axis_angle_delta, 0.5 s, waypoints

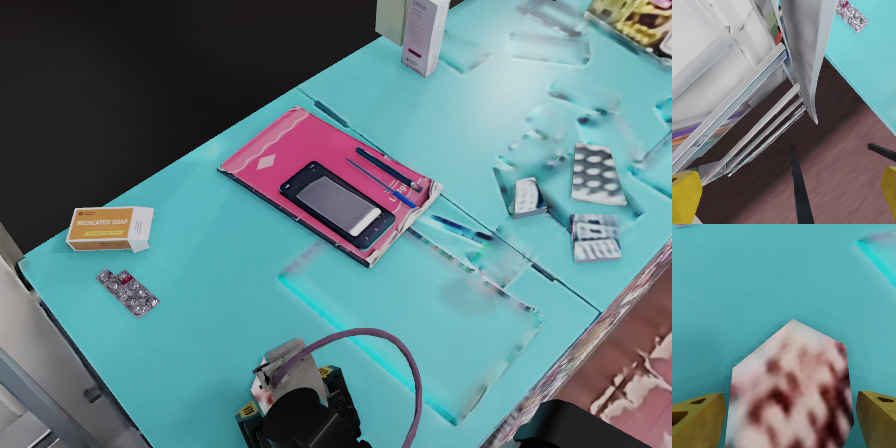R 349 9 14, 75 36 -55, 43 -90 1, 69. L 273 351 307, 43 -1 -90, -1 -100 1, 94. Camera 68 -33 698, 61 -4 -79, -7 -100 0

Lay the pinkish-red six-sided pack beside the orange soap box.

right gripper: 5.1
left position: 0.0 0.0 0.0
